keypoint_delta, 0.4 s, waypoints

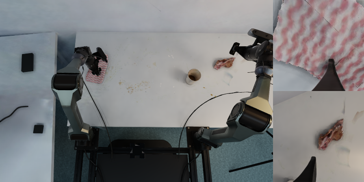R 512 725 408, 19 88 44, 92 0 -40, 100. L -228 944 427, 9 99 5, 52 -1 -86, 51. Camera 964, 1 96 30, 100 -1 0

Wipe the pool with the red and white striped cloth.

R500500500 L450491499497500500502501493
